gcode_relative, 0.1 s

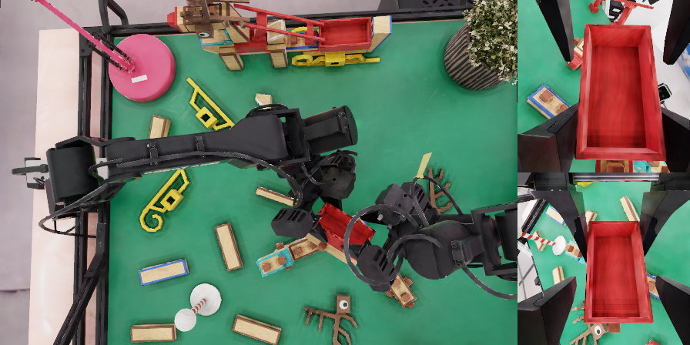R -54 -95 163, -5 72 -69, 65 -50 -57, 67. L -45 -51 135, -76 -40 -51, -65 49 58, 52. Camera 13 -20 822, 5 13 -99, 0 -99 -13

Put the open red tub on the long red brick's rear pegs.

T1 G91 G1 X-0.4 Y0.9 Z-1.5 A0.0 B0.0 C0.0 S67.6
T2 G91 G1 X0.0 Y0.0 Z0.0 A0.0 B0.0 C0.0 S37.5
